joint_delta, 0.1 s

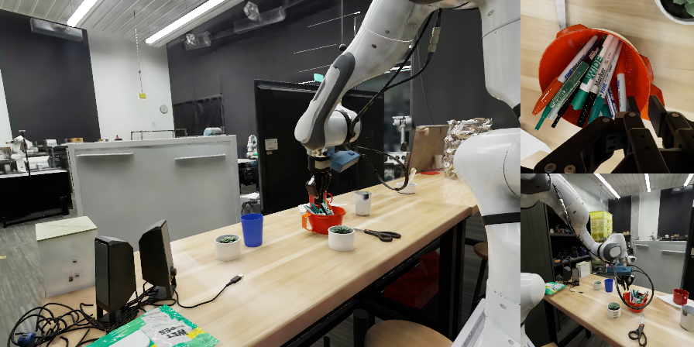R joints 50 5 -68 -135 1 150 -25, 528 -181 130, 16 -14 -98, -10 98 -16, 18. Camera -23 545 351, 76 -64 -13, -65 -76 -5

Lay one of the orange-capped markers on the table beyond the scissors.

R498528506511504513503501
